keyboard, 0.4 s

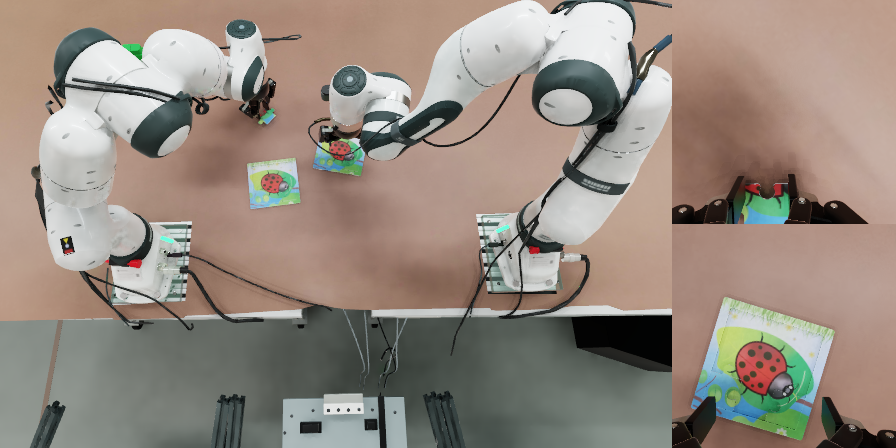R 22 1080 580, -1 99 14, 100 -1 10, 89. L -241 1144 722, -5 100 1, 62 2 79, 39. Camera 1165, -1 96 30, 100 1 0

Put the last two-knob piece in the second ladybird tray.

R> d103 r13 w52 k2 L> d94 r27 s44 i4 e23 j1 x10
